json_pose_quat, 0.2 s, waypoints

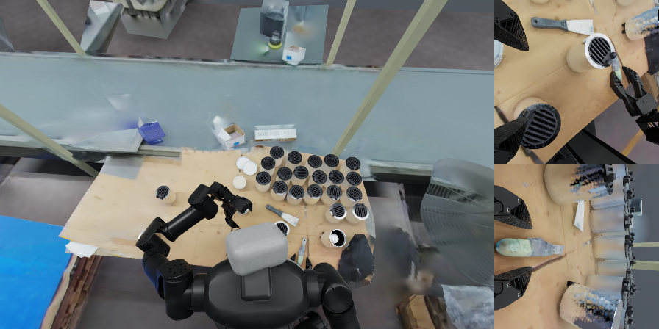R 127 -245 9, 87 -28 -40, -31 -95 0, 56. L 297 30 145, -36 -42 -83, -77 64 0, 92. Camera 29 7 1345, 43 0 -90, -3 -100 -2
{"right": {"position": [0.127, -0.245, 0.009], "rotation": [0.084, 0.827, -0.130, 0.541], "gripper": 0.056}, "left": {"position": [0.297, 0.030, 0.145], "rotation": [0.262, 0.405, -0.868, 0.121], "gripper": 0.092}}

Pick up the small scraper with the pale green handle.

{"right": {"position": [0.128, -0.246, 0.007], "rotation": [0.085, 0.828, -0.125, 0.540]}, "left": {"position": [0.297, 0.029, 0.145], "rotation": [0.262, 0.404, -0.868, 0.121]}}
